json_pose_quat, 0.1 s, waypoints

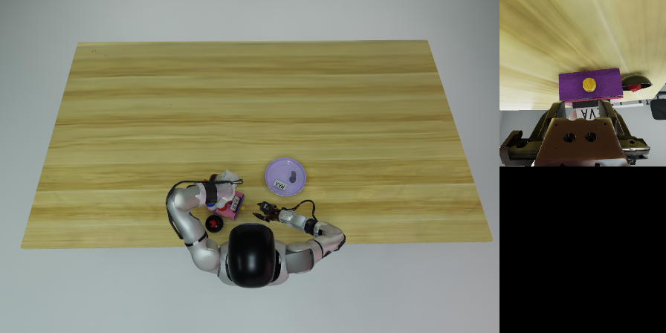R 213 -17 75, 33 78 -54, -90 43 7, 38. L 266 160 270, 18 47 -86, 94 -35 1, 13. Camera -25 -7 1230, 36 2 -93, 1 -100 -2
{"right": {"position": [0.213, -0.017, 0.075], "rotation": [0.388, -0.453, 0.751, 0.283], "gripper": 0.038}, "left": {"position": [0.266, 0.160, 0.270], "rotation": [0.145, -0.792, -0.552, -0.217], "gripper": 0.013}}

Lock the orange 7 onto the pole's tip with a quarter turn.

{"right": {"rotation": [0.388, -0.455, 0.751, 0.280], "gripper": 0.039}, "left": {"position": [0.268, 0.158, 0.267], "rotation": [0.148, -0.791, -0.553, -0.216], "gripper": 0.000}}
